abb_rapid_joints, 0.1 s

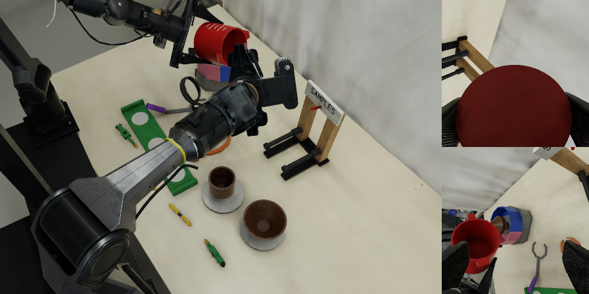R joints 18 82 -72 37 40 24, 373 -108 334, 58 56 -59, -17 -62 -76, 89. L joints -26 84 -55 -53 2 -76, 400 99 283, 78 -43 -44, 61 42 67, 88. Camera 48 -518 870, 30 48 -82, 85 -52 1
T_ROB_R: MoveAbsJ [18.0,81.6,-71.5,37.0,40.0,24.4], vmax, fine, tool0;
T_ROB_R: g_MoveTo 89.3;
T_ROB_L: MoveAbsJ [-25.7,83.8,-54.7,-53.4,2.1,-75.9], vmax, fine, tool0;
T_ROB_L: g_MoveTo 87.6;

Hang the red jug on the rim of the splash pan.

T_ROB_R: MoveAbsJ [21.1,86.5,-76.6,41.9,41.4,26.9], vmax, fine, tool0;
T_ROB_R: g_MoveTo 94.8;
T_ROB_L: MoveAbsJ [-25.2,82.3,-54.3,-53.6,1.3,-77.7], vmax, fine, tool0;
T_ROB_L: g_MoveTo 47.2;
